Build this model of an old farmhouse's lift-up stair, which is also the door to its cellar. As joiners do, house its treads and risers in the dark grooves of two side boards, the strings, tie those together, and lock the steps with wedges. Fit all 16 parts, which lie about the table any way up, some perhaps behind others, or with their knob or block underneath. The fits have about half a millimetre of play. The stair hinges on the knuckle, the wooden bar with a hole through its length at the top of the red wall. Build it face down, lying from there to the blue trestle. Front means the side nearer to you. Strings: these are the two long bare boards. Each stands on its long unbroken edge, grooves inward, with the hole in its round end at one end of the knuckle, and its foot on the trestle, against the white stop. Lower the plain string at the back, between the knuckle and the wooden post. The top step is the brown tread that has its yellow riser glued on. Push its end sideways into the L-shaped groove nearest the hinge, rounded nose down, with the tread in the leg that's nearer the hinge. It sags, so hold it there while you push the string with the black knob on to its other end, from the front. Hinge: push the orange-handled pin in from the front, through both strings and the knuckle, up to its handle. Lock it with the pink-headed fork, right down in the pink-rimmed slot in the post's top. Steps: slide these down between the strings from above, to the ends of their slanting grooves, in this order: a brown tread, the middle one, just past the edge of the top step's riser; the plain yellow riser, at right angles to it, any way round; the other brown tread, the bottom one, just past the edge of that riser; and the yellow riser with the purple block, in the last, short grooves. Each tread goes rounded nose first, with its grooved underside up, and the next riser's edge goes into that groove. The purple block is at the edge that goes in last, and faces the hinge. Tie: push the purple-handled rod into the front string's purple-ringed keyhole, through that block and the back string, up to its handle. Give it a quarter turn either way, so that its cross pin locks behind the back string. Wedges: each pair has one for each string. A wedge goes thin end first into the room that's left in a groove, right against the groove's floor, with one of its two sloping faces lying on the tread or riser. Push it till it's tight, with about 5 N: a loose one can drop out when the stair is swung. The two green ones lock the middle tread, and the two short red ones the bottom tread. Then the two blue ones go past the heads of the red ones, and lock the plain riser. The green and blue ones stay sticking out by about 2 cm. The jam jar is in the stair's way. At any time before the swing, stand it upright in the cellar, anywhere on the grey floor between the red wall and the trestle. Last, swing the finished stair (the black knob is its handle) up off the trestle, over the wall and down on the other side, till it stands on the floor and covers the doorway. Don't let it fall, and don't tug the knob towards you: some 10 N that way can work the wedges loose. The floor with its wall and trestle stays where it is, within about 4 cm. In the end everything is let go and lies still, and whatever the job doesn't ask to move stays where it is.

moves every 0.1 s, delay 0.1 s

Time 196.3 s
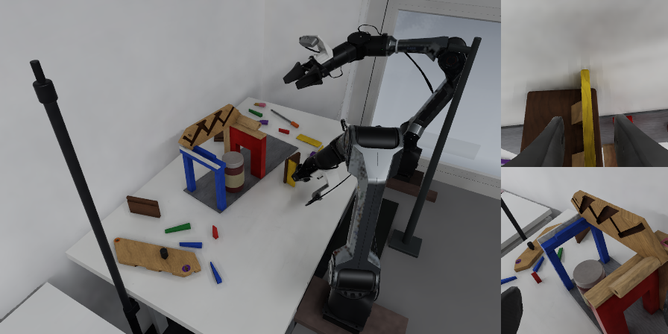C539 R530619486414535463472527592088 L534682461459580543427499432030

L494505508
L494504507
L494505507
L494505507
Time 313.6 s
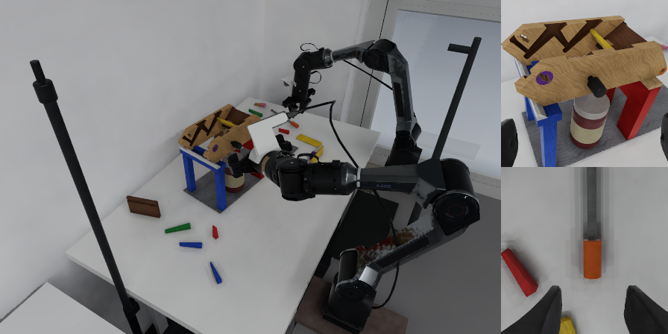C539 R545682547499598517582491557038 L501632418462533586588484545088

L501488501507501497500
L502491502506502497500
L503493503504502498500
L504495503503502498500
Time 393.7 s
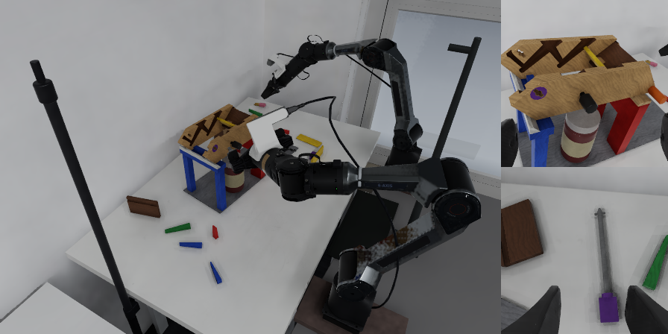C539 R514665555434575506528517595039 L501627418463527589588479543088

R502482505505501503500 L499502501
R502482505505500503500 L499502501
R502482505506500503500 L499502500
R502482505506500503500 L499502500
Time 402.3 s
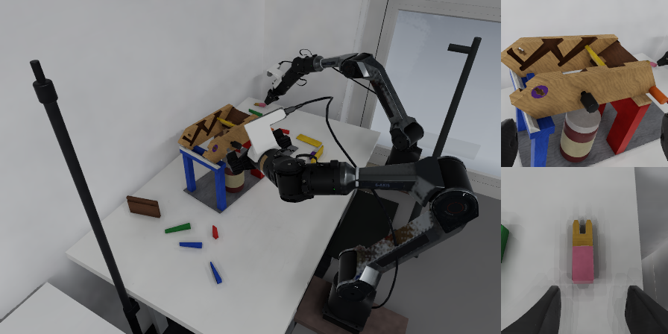C539 R520691589449581527548501588039 L501628418463528589587478543088

R489505499
R489503499
R489502500
R490503499
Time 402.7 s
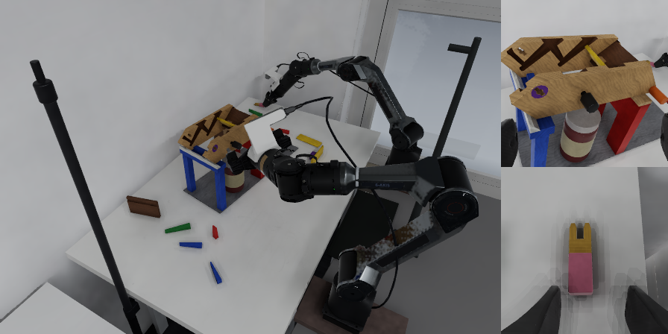C539 R518694591449581527548501588039 L501628418463528589587478543088

R490503499
R490503499
R491501499
R492499497
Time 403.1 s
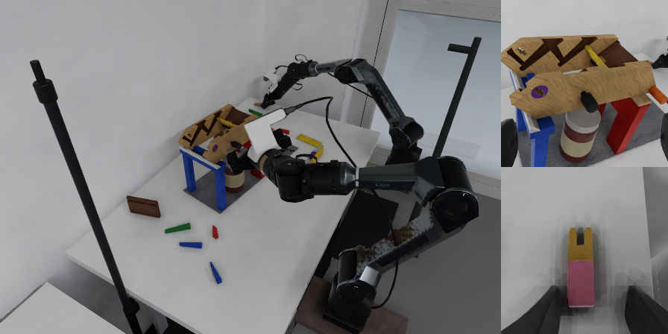C539 R516696591449581527548501588039 L501628418463528589587478543088

R493497496
R494497496
R494497496
R494497496
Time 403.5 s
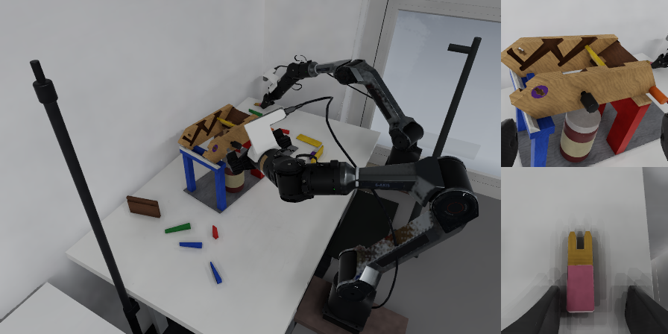C539 R516696592449581527548501588039 L501628418463528589587478543088

R495497496
R495498495
R495498495
R495497495
R495497495
R495498495
R495497495
R495497495
R495498495
R495498495
R495498495
R495497495
R495497495
R496498496
R495497496
R494496495
R494496495
R495496495
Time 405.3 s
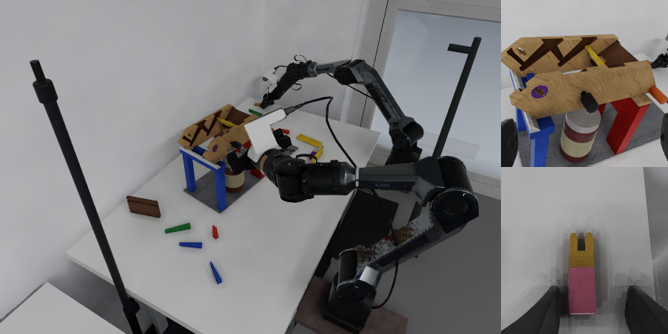C539 R515696591449581527548501588039 L501628418463528589587478543088

R496496496
R496497497
R497497498
R497496498
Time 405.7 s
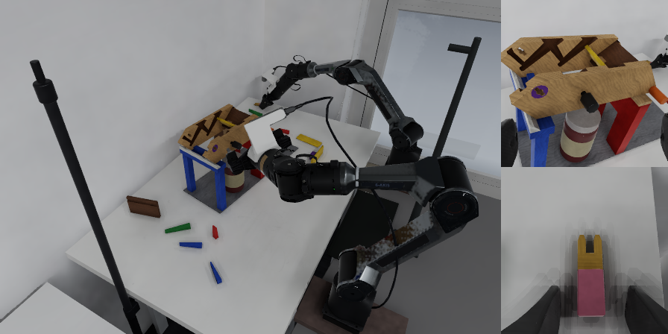C539 R515696591448581527548501588039 L501628418463528589587478543088

R497496498
R497497498
R497496498
R497496498
R497496498
R497496498
R497497498
R498497498
R499498498
R499498498
R499499498
R499499498
R499498498
R499498498
R499498498
R499499498
R499499498
R499499498
R499499499
R500499499
R500498499500500500461
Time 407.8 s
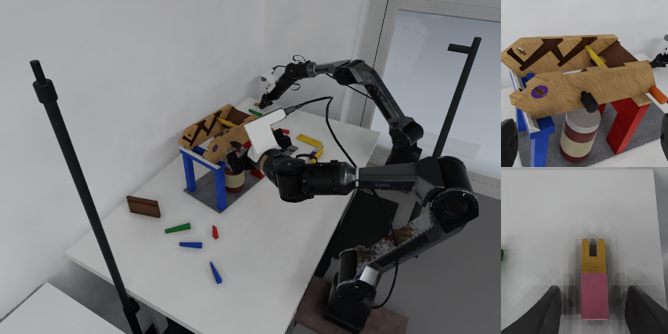C539 R514696590448581527548501588039 L501628418463528589587478543088

R500499499500500500461
R500499499500500500477
R500499499500499500486
R500499499500499500486
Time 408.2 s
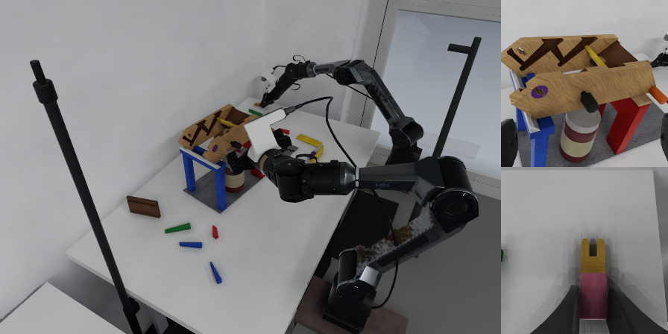C539 R514696590448581527547501588015 L501628418463528589587478543088

R500499499500499500486
R500491499
R500484499
R500477498
R500472499
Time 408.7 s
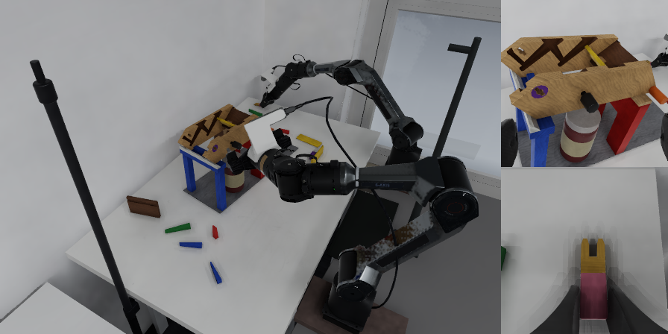C539 R514695590449582526547501588015 L501628418463528589587478543088

R500475500
R500481501
R500488501
R500491500
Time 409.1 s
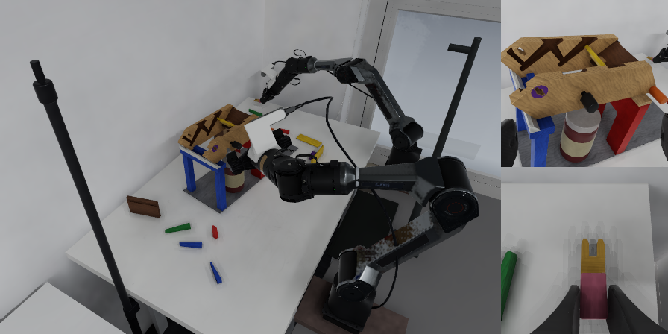C539 R514691590449582526547501588015 L501628418463528589587478543088

R500491500
R500491501
R500491501
R500491501
R500492501
R500492501
R500492501
R500492501
R500493501
R500493501
R500493501
R500493501
R500493501
R500494501
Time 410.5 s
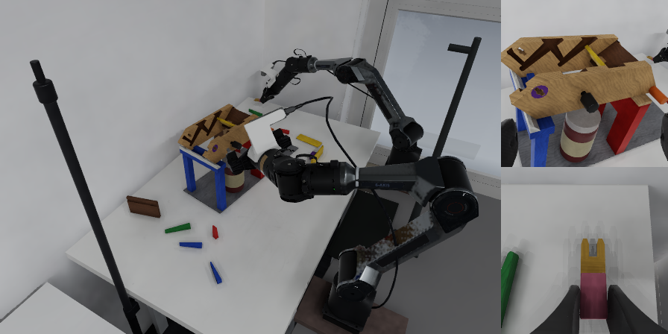C539 R514690590448582526547501588015 L501628418463528589587478543088

R500496501
hold
hold
hold
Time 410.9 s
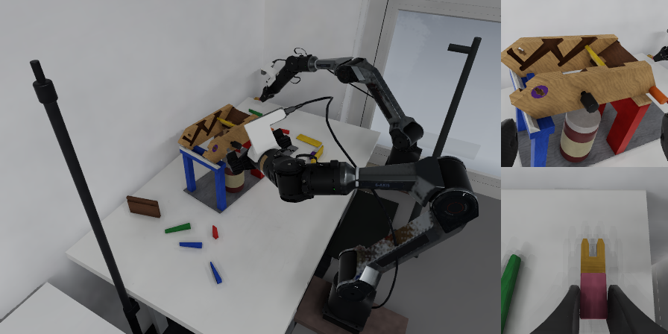C539 R514689590448581527547501588015 L501628418463528589587478543088

R504496493500497499490
R508492485501493497490
R513488475501488496490
R515488468500484495490
R516488463499482495490
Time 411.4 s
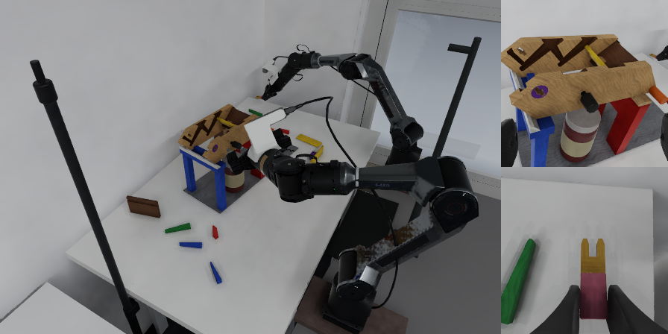C539 R517683584448582523537497593015 L501628418463528589587478543088

R518490461499481495490
R515495468499485496490
R516500467498484496490
R518505463497482496490
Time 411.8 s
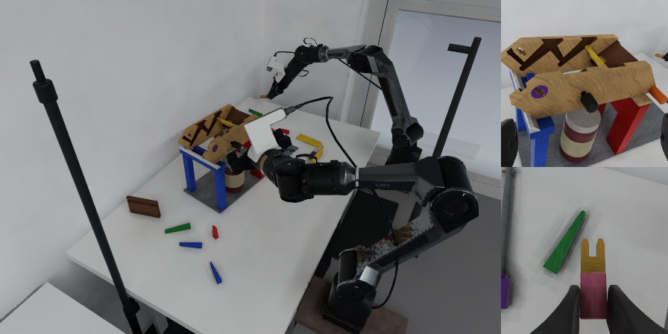C539 R522677574447584515519494598015 L501628418463528589587478543088

R515509469496486497490
R514514468495485498490
R515519465494483498490
R512519471494487498490
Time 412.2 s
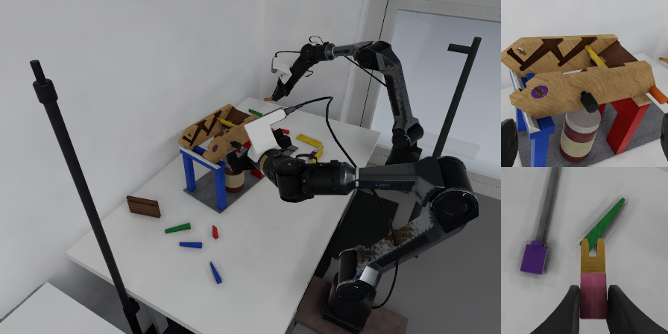C539 R526676565447584507501493600015 L501628418463528589587478543088

R510524471493487499490
R509526473492488499490
R509528473492487499490
R508526476492489499490
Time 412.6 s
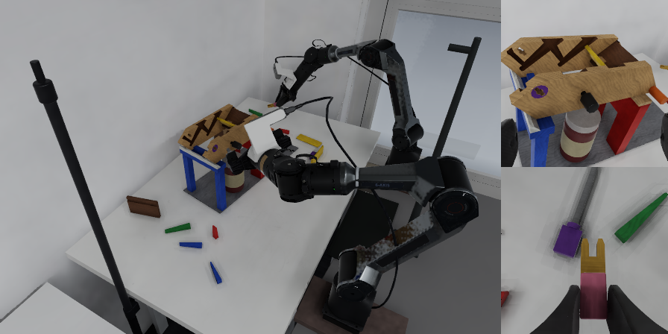C539 R529680559446584499487493599015 L501628418463528589587478543088

R507524477492491500490
R507522478491493500490
R506521479491494500490
R506520481491494499490
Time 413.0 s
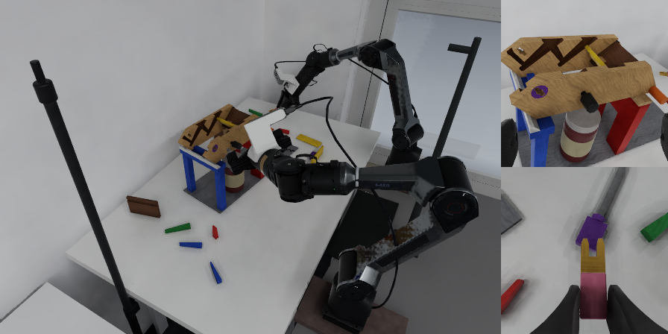C539 R530683556446584494479494598015 L501628418463528589587478543088

R506519481491495499490
R506520481491495499490
R506521480491495499490
R505519482491496499490
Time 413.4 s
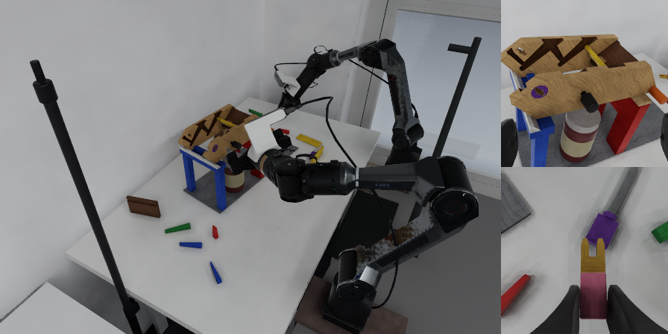C539 R531684555445583492475493597015 L501628418463528589587478543088

R504517484491497499490
R504516485491498499490
R504516486490499499490
R504516486490499498490
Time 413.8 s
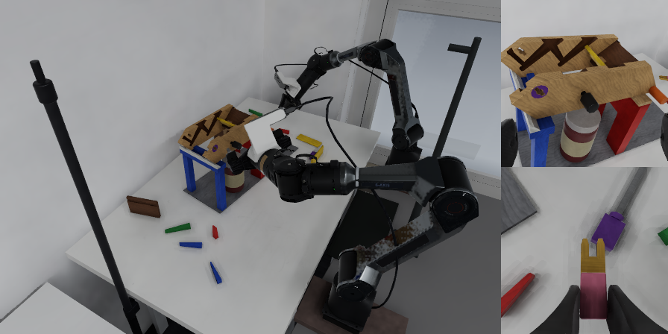C539 R531684554445583491473493596015 L501628418463528589587478543088

R504516486490499498490
R504516485490499498490
R504516485490499498490
R504516485490499498490
R504516485491499498490
R504516485491499498490
R503515487492499498490
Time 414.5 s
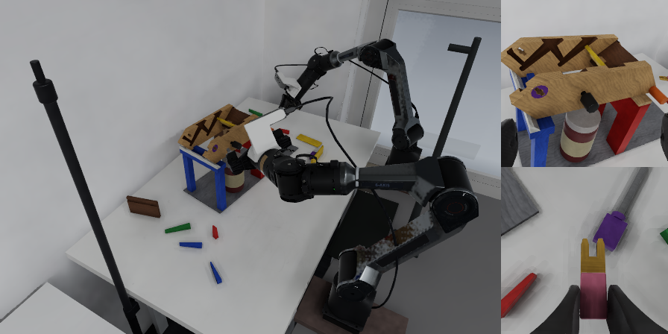C539 R531685554445583490474494596015 L501628418463528589587478543088

R503514488492499498490
R503513489492499499490
R503513489492499499490
R503513489493499498490
R503514489493499498490
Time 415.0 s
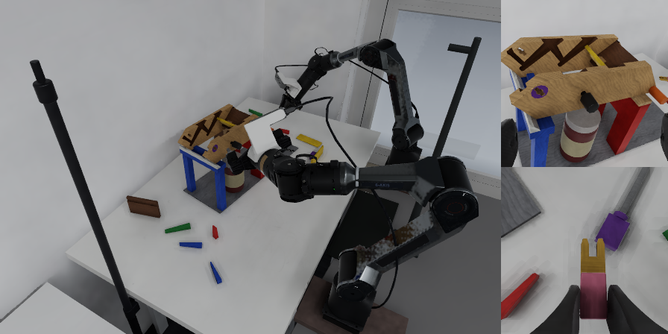C539 R531685553444582490474494596015 L501628418463528589587478543088

R503514489493499498490
R503514489493499498490
R503514489493499498490
R503514489493499498490
R502512490494499498490
R501507493496499499490
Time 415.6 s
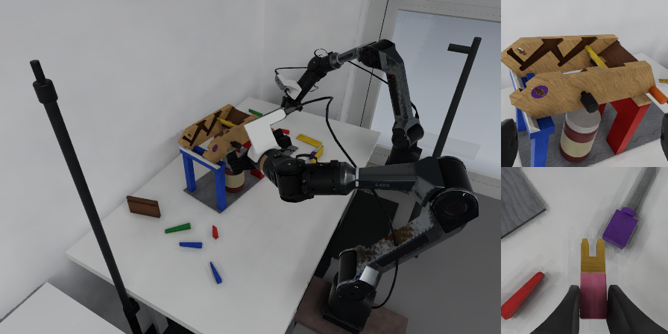C539 R532687552445583487474498596015 L501628418463528589587478543088

R500503496
R500501497
R500501497
R500501497
R500501497
R500501497
R500501498
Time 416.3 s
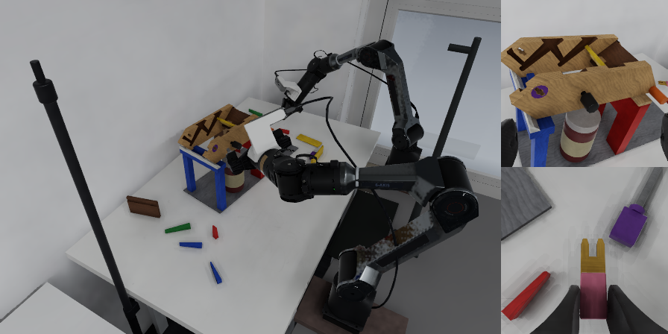C539 R532688551446583485473500596015 L501628418463528589587478543088

R500501498
hold
hold
R501505498
R501509498
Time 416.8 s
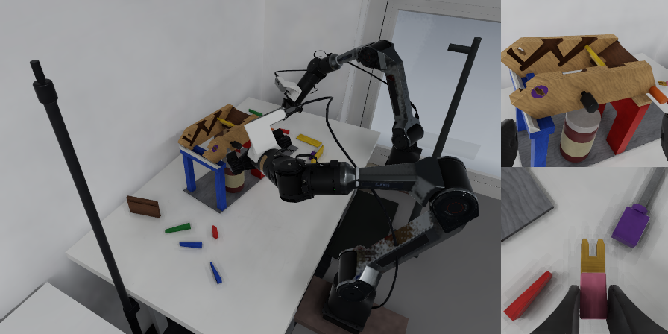C539 R532688551446583485473500596015 L501628418463528589587478543088

R501511498499499500490
R500511500
R499507502
R499507503
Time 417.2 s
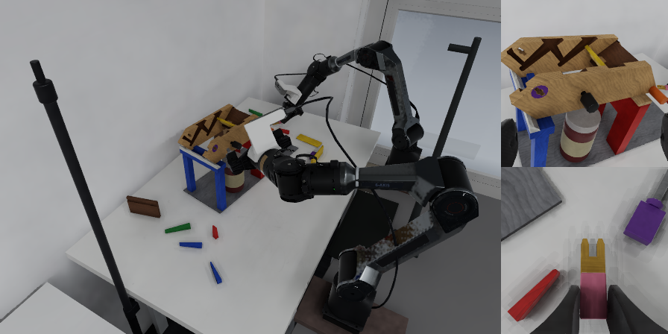C539 R533691549446582482471502596015 L501628418463528589587478543088

R499507503
R500509503
R500506503
R500504503
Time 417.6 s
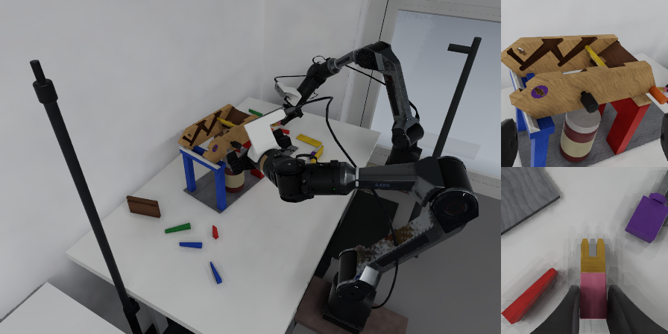C539 R532693549446582482472502596015 L501628418463528589587478543088

R500501503
R500501503
R500501502
R500501502
R500501502
R500500503
R500500503
R500500502
R500500502
R500500502
hold
R500502502
R500503502
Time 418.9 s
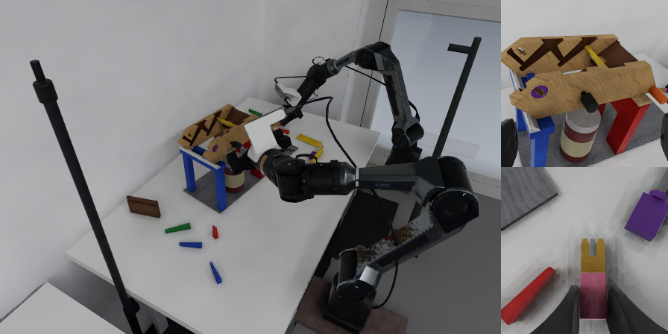C539 R532694550446582483472502596015 L501628418463528589587478543088

R500505501
R500506501
R500504500
R500502500
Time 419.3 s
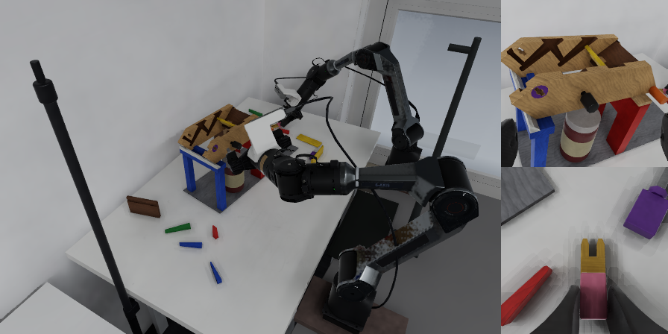C539 R532695550446582483472501596015 L501628418463528589587478543088

hold
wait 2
R500500500501499500514
R500500500500499500508
R500500500500500500505
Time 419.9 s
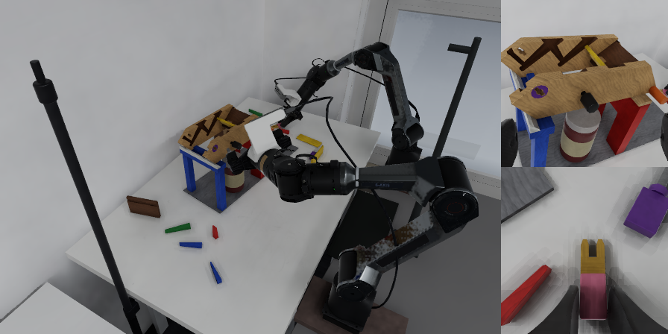C539 R532695550446582483472501596025 L501628418463528589587478543088

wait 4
R502497501
R504494501
R506491501
R507489502
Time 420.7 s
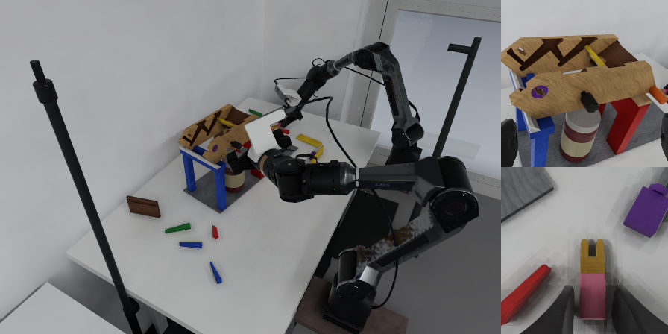C539 R533695550446582483472501596023 L501628418463528589587478543088

R512480503
R517473503
R521469503
R522468503
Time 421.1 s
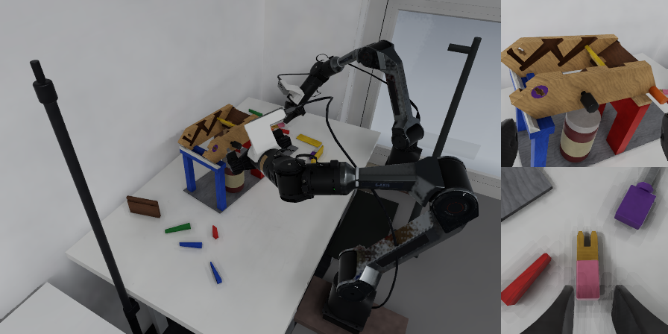C539 R536689552445582484473501596023 L501628418463528589587478543088

R516478501
R509488499
R504495498
R503496498
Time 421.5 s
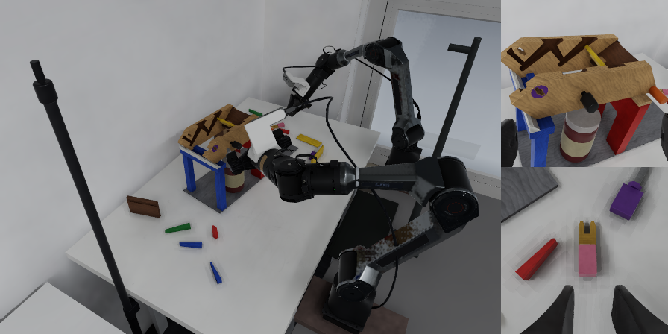C539 R540684553445582484473501596023 L501628418463528589587478543088

R502496499
R503497499
R502496499
R502496499
R502496499
R502496499
R502496499
R502497499
R501498500
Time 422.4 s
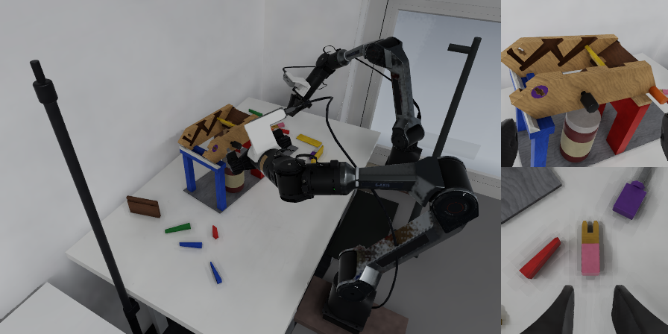C539 R540684552446582483472502596023 L501628418463528589587478543088

hold
hold
hold
R500499500497504499516
R501499500495508498516
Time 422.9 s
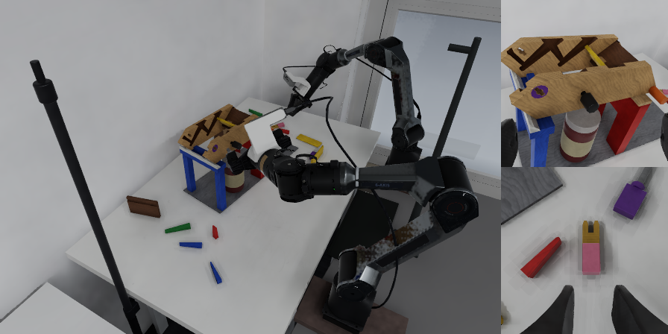C539 R540683552446582483472502596026 L501628418463528589587478543088

R500500500491513496508
R500500499489516496500
R499500499488518495500
R498499499488519495500
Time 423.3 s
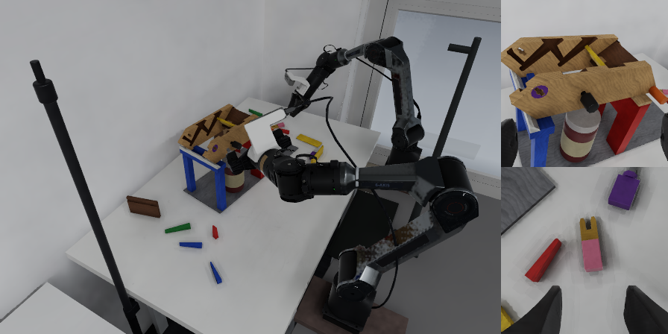C539 R541683552447583483490514598038 L501628418463528589587478543088

R498499498488519495500
R497499498488519495500
R496499498488519495500
R496498498489518495500
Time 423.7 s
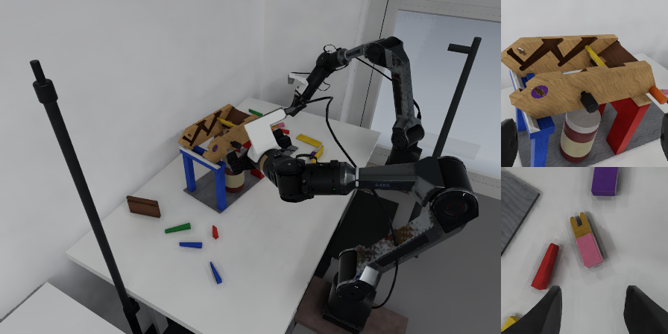C539 R541683552449584483514528595038 L501628418463528589587478543088

R496499497489518495500
R496499497489519495500
R496498498489519494500
R496498499489519494500
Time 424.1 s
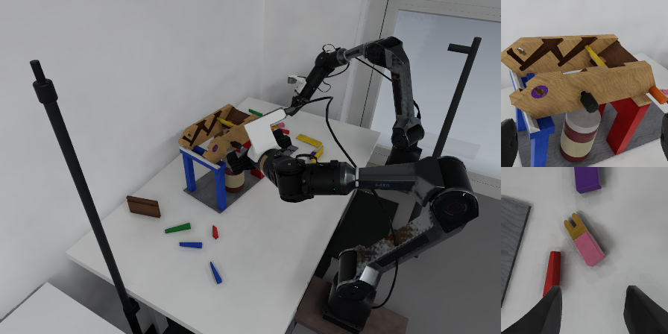C539 R541683551450585482534538586038 L501628418463528589587478543088

R496498499490519495500
R496499499490519495500
R496500499490519495500
R496499499490520495500
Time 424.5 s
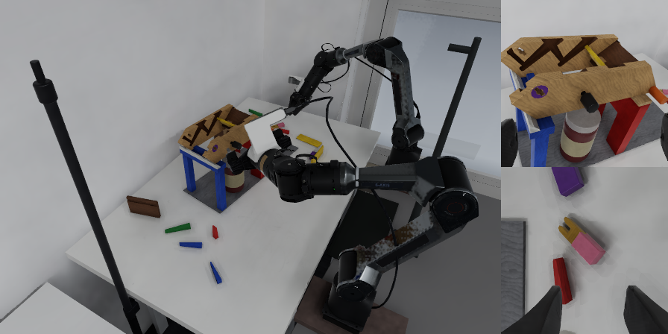C539 R541683551452586482557546568038 L501628418463528589587478543088

R496499500491520495500
R496499500491520495500
R496499500491519495500
R496498501492519495500
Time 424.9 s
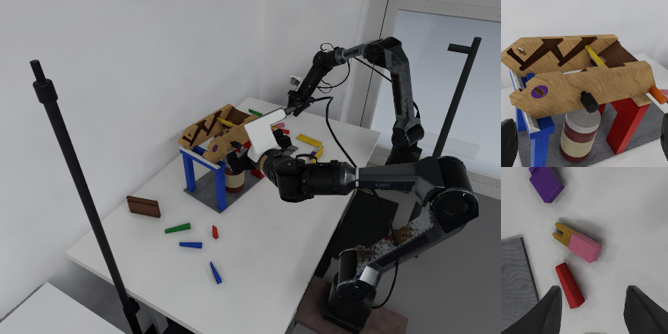C539 R540683551454587482574549546038 L501628418463528589587478543088

R495498501492519495500
R496499501492520494500
R496499501492520495500
R496499501492520495500
